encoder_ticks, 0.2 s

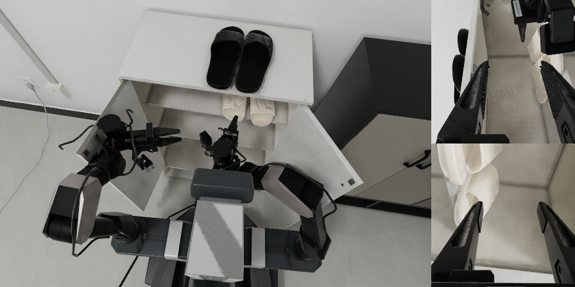R joints 61 117 -65 -46 -72 -88, 353 -32 -152, 98 -19 -8, 9 6 99, 51. L joints -6 78 -39 -37 -71 95, 246 148 -84, 22 -97 -3, 0 3 -100, 47. Camera -113 10 576, 46 3 -89, 9 -100 2
2737,3378,1311,1528,1231,1043,51,1981,2933,1610,1622,1235,3123,47

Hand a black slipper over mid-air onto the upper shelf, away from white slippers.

2778,3301,1240,1638,1207,1033,56,1981,2933,1610,1622,1235,3123,48
